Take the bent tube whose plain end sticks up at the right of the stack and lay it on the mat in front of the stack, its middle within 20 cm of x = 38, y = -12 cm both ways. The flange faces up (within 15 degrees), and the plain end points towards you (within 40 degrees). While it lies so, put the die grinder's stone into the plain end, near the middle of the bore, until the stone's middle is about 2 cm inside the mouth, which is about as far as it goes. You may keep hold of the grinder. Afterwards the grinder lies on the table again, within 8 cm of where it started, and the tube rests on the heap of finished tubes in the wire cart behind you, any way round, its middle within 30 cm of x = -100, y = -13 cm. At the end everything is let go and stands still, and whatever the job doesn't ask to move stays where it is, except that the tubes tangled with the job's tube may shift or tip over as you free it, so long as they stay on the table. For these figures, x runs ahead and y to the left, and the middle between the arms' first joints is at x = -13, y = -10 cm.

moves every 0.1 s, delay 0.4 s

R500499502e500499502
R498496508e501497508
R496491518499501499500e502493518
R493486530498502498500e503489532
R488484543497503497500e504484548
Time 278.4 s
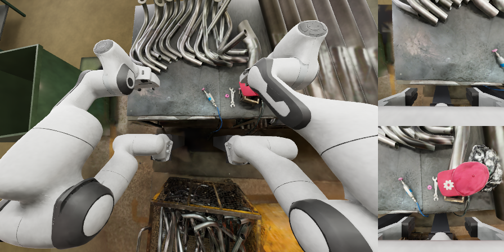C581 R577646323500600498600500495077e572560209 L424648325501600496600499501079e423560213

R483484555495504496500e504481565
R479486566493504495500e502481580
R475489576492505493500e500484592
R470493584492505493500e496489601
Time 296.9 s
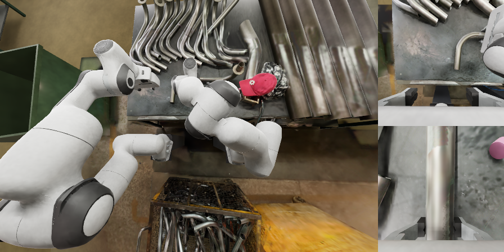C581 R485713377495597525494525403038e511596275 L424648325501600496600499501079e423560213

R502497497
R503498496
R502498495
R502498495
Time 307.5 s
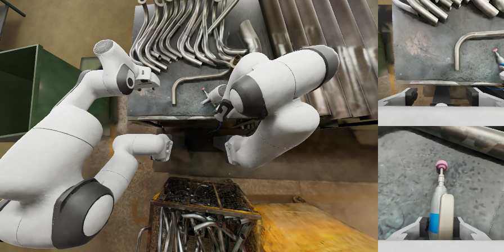C581 R524715332484596522584502554033e549572286 L424648325501600496600499501079e423560213

R501499501500500500488
R501499501500500500489
R501499501500500500489
hold
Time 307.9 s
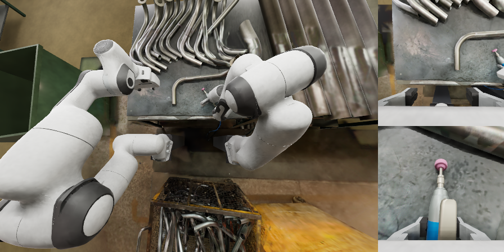C581 R524717334485596523584500554032e546574287 L424648325501600496600499501079e423560213

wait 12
R495481497
R488463493500502500490
R476460484499505500490
R464460474499507500490
R456466463498509501490
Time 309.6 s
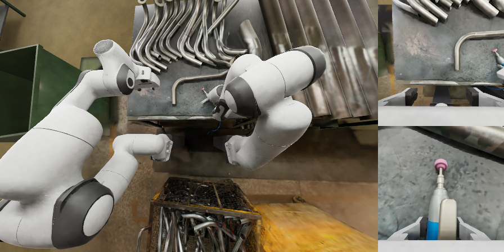C581 R524717334485596523584500554032e546573286 L424648325501600496600499501079e423560213

R462475462498508501490
R464483460498509501490
R467487462498510501490
R465489462497512500490
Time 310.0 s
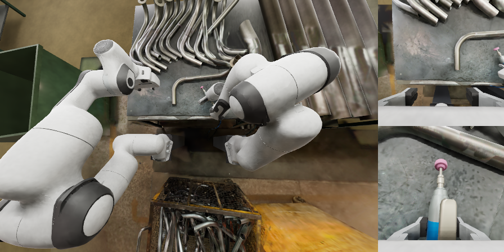C581 R519711334487596524586499551032e547569280 L424648325501600496600499501079e423560213

R470489466497510501490
R467489466497510501490
R464488468498511501490
R460488468498512501490
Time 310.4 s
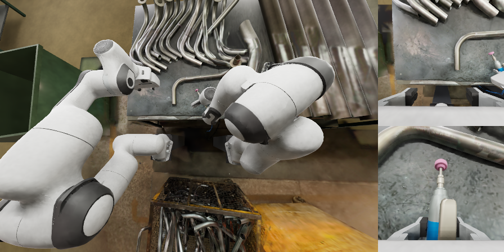C581 R508708326489597523589499545032e541567271 L424648325501600496600499501079e423560213

R465488471498510501490
R463490470497510501490
R463491470497511500490
R461492469497512500490
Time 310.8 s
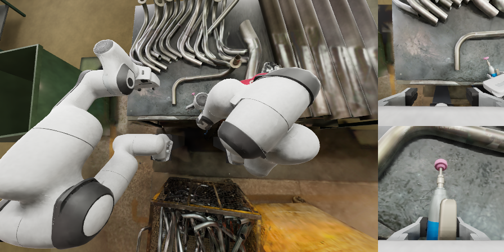C581 R499708318492597522593499537032e536566264 L424648325501600496600499501079e423560213

R466493473498510500490
R464494471498510500490
R464496471498511500490
R460497469498512500490
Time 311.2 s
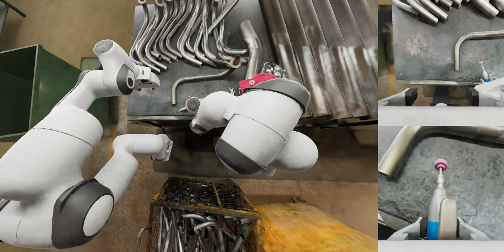C581 R488707311494598521596500529032e533566257 L424648325501600496600499501079e423560213

R466497474499510500490
R464498473499510499490
R463499472499511499490
R459499470499512499490
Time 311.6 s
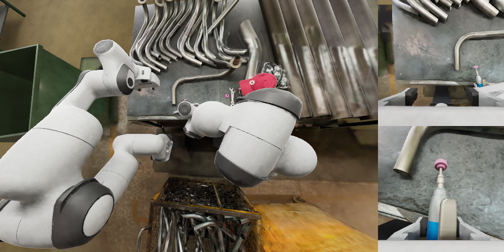C581 R478706304495598519598501521032e530567251 L424648325501600496600499501079e423560213

R465498474499510499490
R465504479499507499490
R469509484499506500490
R471511487500505500490
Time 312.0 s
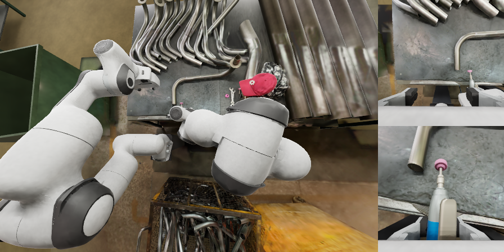C581 R468706297497598518599500513032e527569247 L424648325501600496600499501079e423560213

R473512488500504500490
R477510489499504499490
R482506494499504500490
R487503498499504500490
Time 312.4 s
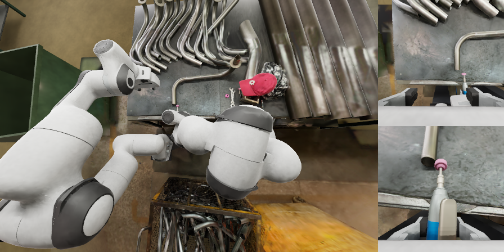C581 R459707293498598518600500508032e522572244 L424648325501600496600499501079e423560213

R490500501499504500490
R492499501499503500490
R492499500498503500490
R492499499
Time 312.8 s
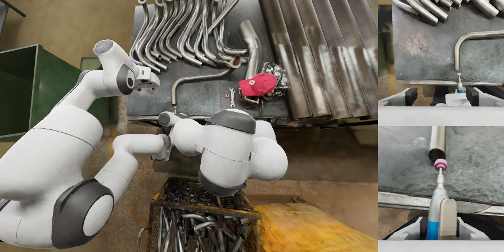C581 R454712292499598518600500507032e517576243 L424648325501600496600499501079e423560213

R492498497
R493497495
R494496493
R495495491
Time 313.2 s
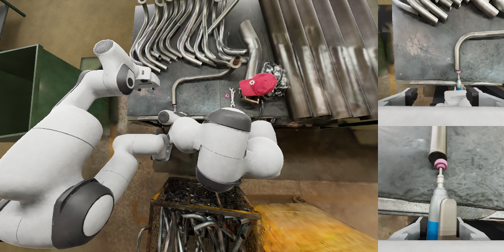C581 R452713295499598519600500506032e515578245 L424648325501600496600499501079e423560213

R495494491
R496494492
R497494494
R500495496
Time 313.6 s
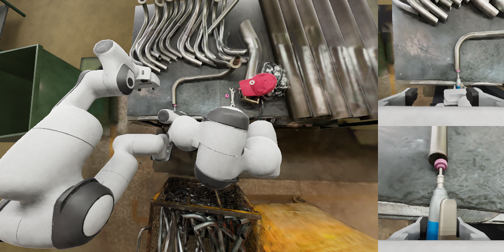C581 R452714296500598518600500505032e515579246 L424648325501600496600499501079e423560213

R501495497
R502496498
R502497498
R503498498
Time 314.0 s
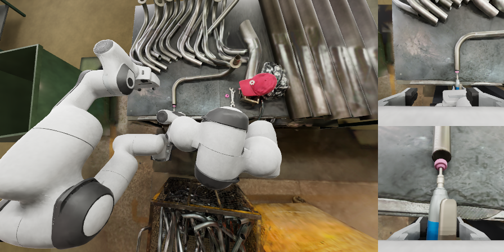C581 R450713295500599517600499505032e515579246 L424648325501600496600499501079e423560213

R503500499
R504500499
R504501500
R503500500
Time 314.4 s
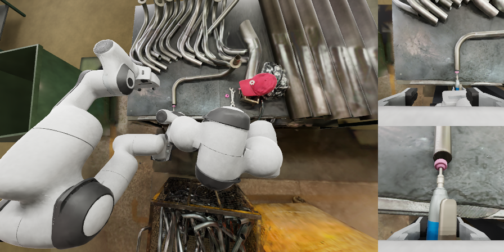C581 R450712294499599517600500505032e515578246 L424648325501600496600499501079e423560213

hold
hold
R499499502
hold
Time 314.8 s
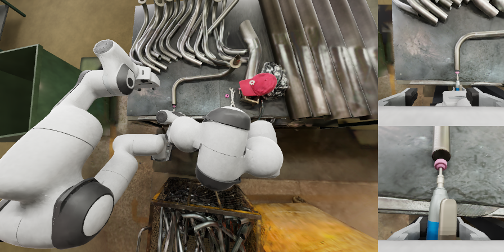C581 R451713294500599517600499504032e515578245 L424648325501600496600499501079e423560213

hold
hold
hold
hold
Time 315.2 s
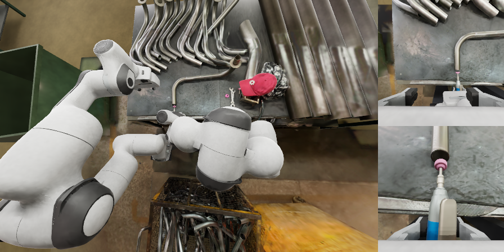C581 R451712294500599517600500504032e516578245 L424648325501600496600499501079e423560213

R498501502
R498501504
R498501505
R498501506
R498501505
R498502505
R498502504
R498502504
R498502504
R498502504
R498502504
R498502503
R497502502
R497502501
R497502500
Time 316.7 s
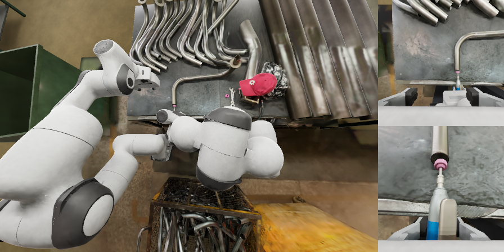C581 R451712295500599517600500503032e516578245 L424648325501600496600499501079e423560213

R498503500
R499503499
R500502500
hold
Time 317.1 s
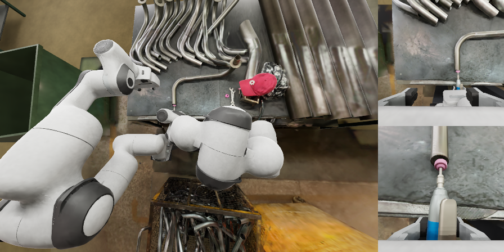C581 R451712296499599517600500503032e516578246 L424648325501600496600499501079e423560213

hold
hold
hold
hold
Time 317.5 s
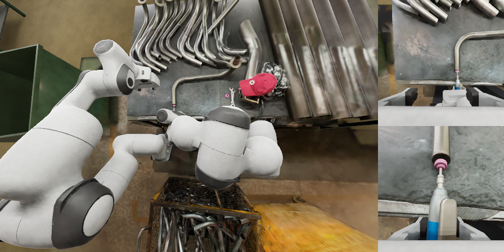C581 R450712296500599517600500504032e515578246 L424648325501600496600499501079e423560213

R500499500
R500500502
R500500505
R500500507
R500500510
R499500511
R499501511
R499501510
R499502509
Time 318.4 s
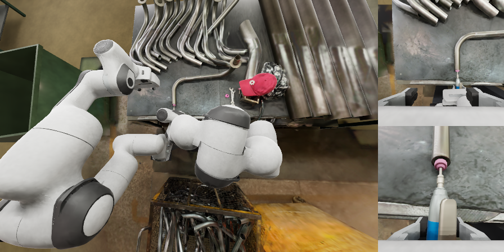C581 R450712297499599517600500504032e515578247 L424648325501600496600499501079e423560213

R499502509
R499502509
R499502506
R499502503
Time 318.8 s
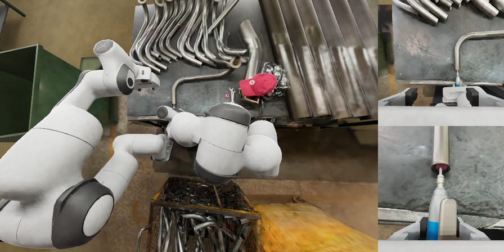C581 R450712300499598517600500504032e515579249 L424648325501600496600499501079e423560213

hold
R500501498
hold
hold
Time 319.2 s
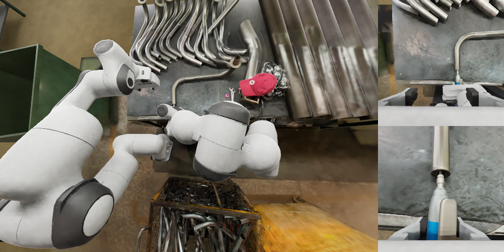C581 R450712303499598517600501504032e515579250 L424648325501600496600499501079e423560213

hold
hold
hold
R500498497
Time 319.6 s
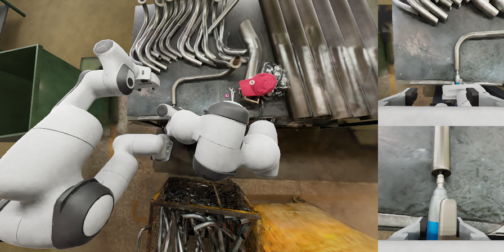C581 R450713303499599517600500504032e515579250 L424648325501600496600499501079e423560213

R501497493
R501496485
R502495476
R509489472
R516483470
R528475480501500501490
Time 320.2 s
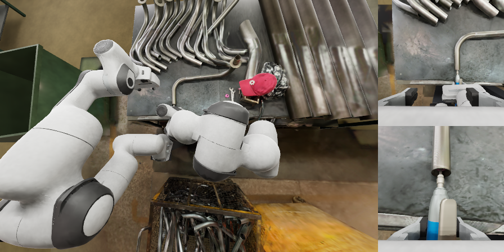C581 R450713302500599517600500505032e515579250 L424648325501600496600499501079e423560213

R539468492
R548465503501500502490
R542470505
R544478508500498503490
